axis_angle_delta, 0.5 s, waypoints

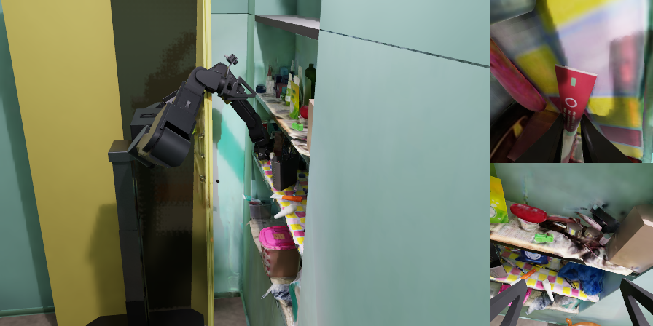R 345 -303 459, 93 0 -37, 10 -96 27, 99. L 549 301 16, 45 21 -87, -85 41 -34, 17. Camera 128 -1757 758, 13 93 -34, 99 -14 0

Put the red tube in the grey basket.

left position: -3.0 -0.5 1.9; rotation: 0.00 0.21 0.98 8.3; gripper: 0.0
